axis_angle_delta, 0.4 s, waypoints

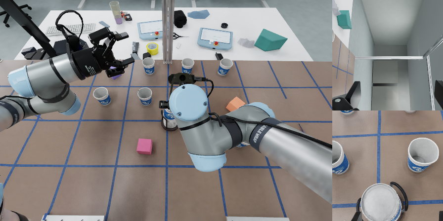R 517 -46 219, 50 -2 -87, -3 -100 0, 87. L 605 116 428, 51 -86 0, 0 0 100, 88. Camera 201 0 734, 49 0 -87, 1 -100 0

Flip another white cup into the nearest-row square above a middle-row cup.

right position: -0.4 2.2 0.1; rotation: -0.03 0.03 1.00 1.7; gripper: 8.7
left position: 0.1 0.0 0.0; rotation: 0.80 0.52 0.31 0.2; gripper: 8.8
